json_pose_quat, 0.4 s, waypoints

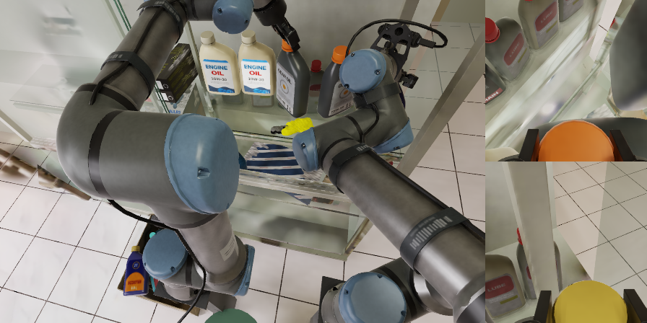R 544 -238 565, 74 -36 -57, -44 -90 0, 46. L 597 37 596, 29 -37 -88, -77 -64 1, 45. Camera -131 -64 1102, 51 22 -83, 25 -96 -10
{"right": {"position": [0.544, -0.238, 0.565], "rotation": [0.106, 0.864, -0.198, 0.451], "gripper": 0.046}, "left": {"position": [0.597, 0.037, 0.596], "rotation": [0.107, 0.878, -0.413, 0.216], "gripper": 0.045}}

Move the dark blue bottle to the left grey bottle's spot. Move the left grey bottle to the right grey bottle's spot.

{"right": {"position": [0.539, -0.234, 0.579], "rotation": [0.105, 0.864, -0.199, 0.451], "gripper": 0.006}, "left": {"position": [0.574, 0.042, 0.750], "rotation": [0.087, 0.912, -0.332, 0.225], "gripper": 0.005}}
